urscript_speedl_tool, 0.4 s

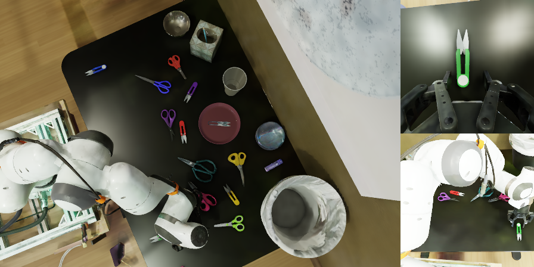R -150 1395 -245, -40 91 -13, -32 -1 95, 57. Camera 1414, -1 99 13, 100 1 0

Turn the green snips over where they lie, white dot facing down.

speedl(in_tool([0.000, -0.001, -0.001, 0.00, 0.00, 0.00]), a=5)
rq_move(94)
